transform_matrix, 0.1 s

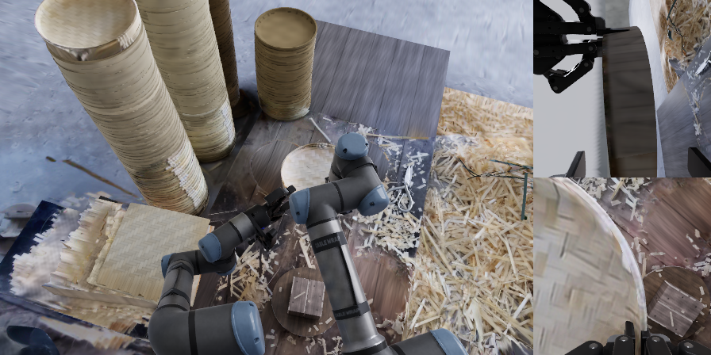R 576 21 406, 0 -1 -100, -76 -64 1, 7. L 576 152 396, 84 -54 -5, -5 2 -100, 88. Camera -38 14 1502, 50 18 -85, 35 -94 0
right matrix: 0.644 -0.765 -0.001 0.576 -0.765 -0.644 -0.008 0.021 0.005 0.006 -1.000 0.406; gripper: 0.007
left matrix: -0.545 -0.045 0.837 0.576 -0.839 0.024 -0.544 0.152 0.004 -0.999 -0.051 0.396; gripper: 0.088

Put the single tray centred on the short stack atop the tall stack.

right matrix: 0.644 -0.765 -0.001 0.576 -0.765 -0.644 -0.007 0.022 0.005 0.006 -1.000 0.405; gripper: 0.000
left matrix: -0.545 -0.029 0.838 0.581 -0.838 0.018 -0.545 0.151 0.001 -0.999 -0.034 0.396
